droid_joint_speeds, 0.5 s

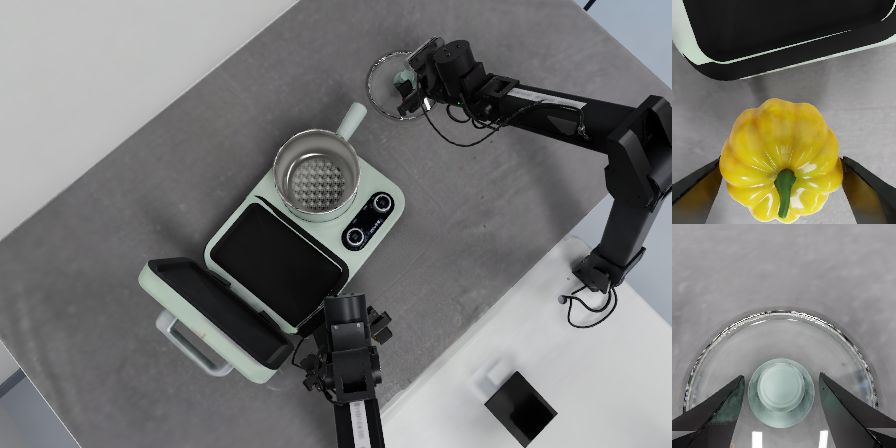R joints 0 117 76 -1 -3 1, 543 -297 43, 70 1 -71, 1 -100 -1, 51. L joints -34 87 65 -63 -2 -30, 231 157 94, 7 -1 -100, -5 -100 0, 78. Camera 303 122 909, 12 -12 -99, -66 -75 0

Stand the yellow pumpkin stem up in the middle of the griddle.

[0.00, 0.00, 0.01, -0.01, 0.01, 0.00, 0.38, -0.01, -0.01, 0.12, -0.13, 0.00, 0.00, 0.57]
